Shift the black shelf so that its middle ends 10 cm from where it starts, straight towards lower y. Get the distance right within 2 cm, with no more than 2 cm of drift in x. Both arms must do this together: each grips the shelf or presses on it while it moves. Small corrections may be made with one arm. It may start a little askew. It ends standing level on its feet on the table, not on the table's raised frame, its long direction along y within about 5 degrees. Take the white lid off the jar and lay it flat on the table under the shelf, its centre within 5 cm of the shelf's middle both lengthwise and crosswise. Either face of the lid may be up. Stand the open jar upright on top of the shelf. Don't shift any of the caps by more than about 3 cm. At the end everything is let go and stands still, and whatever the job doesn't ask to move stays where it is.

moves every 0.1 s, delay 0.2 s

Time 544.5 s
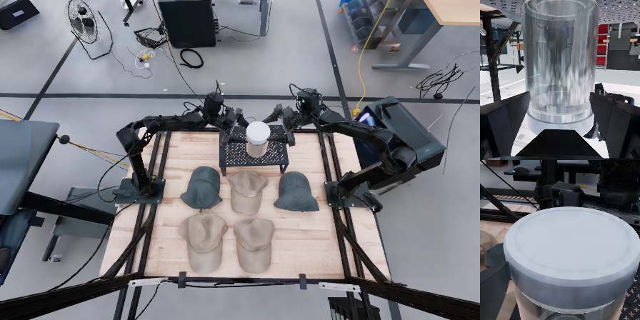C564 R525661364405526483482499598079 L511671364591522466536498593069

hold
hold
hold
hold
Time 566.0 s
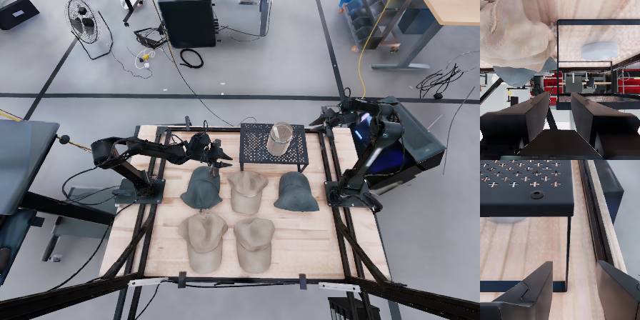C564 R591702397413549504504500600025 L491703346587550499502498600025

hold
hold
hold
hold
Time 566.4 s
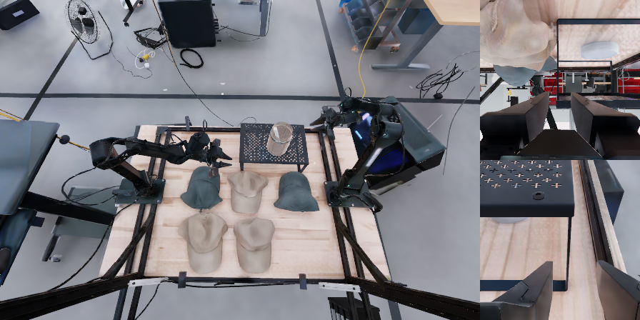C564 R591702397413549504504499600025 L491703346587550499502498600025

hold
hold
hold
hold
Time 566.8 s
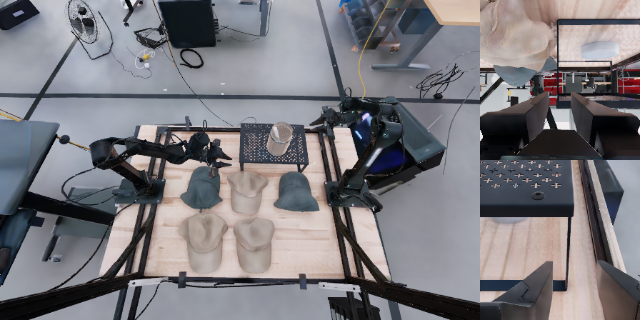C564 R591702397413549504504499600025 L491703346587550499502498600025

hold
hold
hold
hold
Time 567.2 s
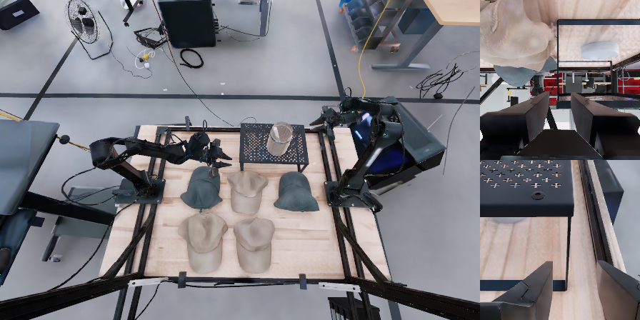C564 R591702397413549504504499600025 L491703346587550499502498600025

done
